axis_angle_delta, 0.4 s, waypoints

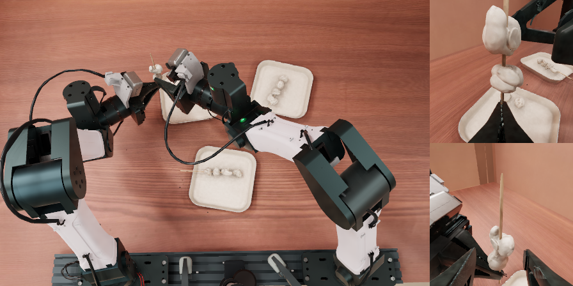R 414 144 177, 54 82 -19, 83 -55 0, 43. L 421 173 112, 58 -81 -14, -81 -58 2, 1. Camera 19 28 894, 31 1 -95, -2 -100 -2

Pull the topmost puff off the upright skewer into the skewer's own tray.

right position: 0.8 1.0 0.2; rotation: -0.38 0.51 -0.77 0.9; gripper: 4.3
left position: 0.0 0.0 0.0; gripper: 0.0
